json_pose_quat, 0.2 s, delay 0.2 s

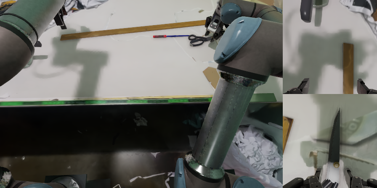R 778 -418 19, 0 0 -100, -92 -39 0, 49. L 750 346 166, 0 0 -100, 99 11 0, 88. Camera 76 10 778, 42 -3 -91, -3 -100 1
{"right": {"position": [0.778, -0.418, 0.019], "rotation": [0.000, 0.833, -0.553, 0.000], "gripper": 0.049}, "left": {"position": [0.750, 0.346, 0.166], "rotation": [0.002, -0.667, -0.745, 0.000], "gripper": 0.088}}

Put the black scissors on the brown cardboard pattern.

{"right": {"position": [0.777, -0.418, 0.016], "rotation": [0.001, 0.833, -0.553, -0.001], "gripper": 0.009}}
